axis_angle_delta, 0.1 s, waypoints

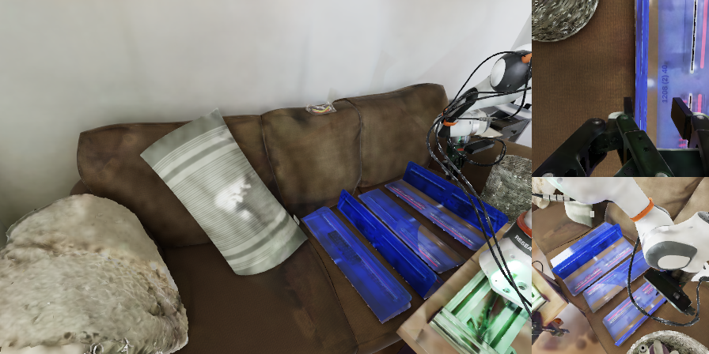R 374 -539 218, -30 -3 -95, 10 99 -7, 41. Camera 2 738 883, 68 -44 -59, -51 -86 5

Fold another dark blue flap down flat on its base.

position: -0.5 -0.3 -2.9; rotation: -0.73 0.62 -0.27 0.8; gripper: 4.1
